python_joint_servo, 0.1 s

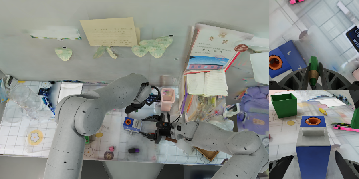R joints -9 -46 -51 -86 67 -34 18, 381 -46 69, 19 89 -42, 98 -21 0, 66. L joints -21 -100 61 -69 120 -2 48, 454 -17 125, 0 0 -100, 77 -64 0, 16. Camera 66 -32 1227, 41 2 -91, 4 -100 -1
right.servo_j([-0.159, -0.802, -0.890, -1.504, 1.174, -0.599, 0.307])
right.gripper.move(0.066)
left.servo_j([-0.364, -1.740, 1.062, -1.208, 2.098, -0.038, 0.836])
left.gripper.move(0.016)

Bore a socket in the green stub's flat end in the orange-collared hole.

right.servo_j([-0.135, -0.760, -0.902, -1.526, 1.162, -0.604, 0.328])
left.servo_j([-0.316, -1.766, 1.062, -1.133, 2.079, -0.061, 0.857])
left.gripper.move(0.000)
